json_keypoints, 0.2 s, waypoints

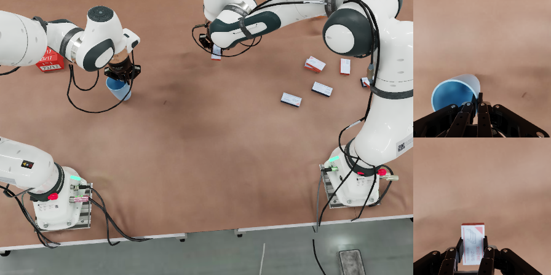R 488 -84 76, 2 -1 -100, -19 -98 1, 35. L 355 266 116, -3 3 -100, 1 -100 -3, 6. Camera -277 4 1184, 34 -2 -94, -8 -100 -1
{"right": {"points": [485.7, -81.8, 195.8, 493.4, -56.6, 75.6, 482.8, -110.4, 76.2]}, "left": {"points": [358.7, 262.3, 235.5, 355.6, 253.1, 115.2, 355.3, 279.1, 116.0]}}

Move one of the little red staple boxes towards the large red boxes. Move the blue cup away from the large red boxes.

{"right": {"points": [500.2, -41.7, 174.2, 500.6, -31.9, 54.2, 498.8, -51.9, 54.3]}, "left": {"points": [318.7, 242.9, 245.9, 318.6, 233.0, 125.9, 318.1, 253.0, 125.9]}}
